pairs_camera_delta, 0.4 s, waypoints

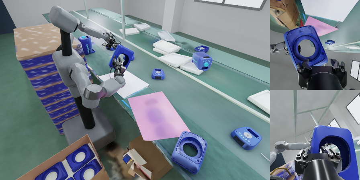R -166 -305 1262, -15 -82 55, 86 17 49, 37. L -137 -402 1406, 58 64 -50, 75 -20 63, 78. Camera 936, 0 -77 -64

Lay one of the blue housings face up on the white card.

R: position x=+0 y=+0 z=+0 rotation rx=+0.3 ry=-0.3 rz=+0.1 grip=-37 | L: position x=+5 y=+13 z=+4 rotation rx=-3.3 ry=+0.2 rz=+3.1 grip=-1
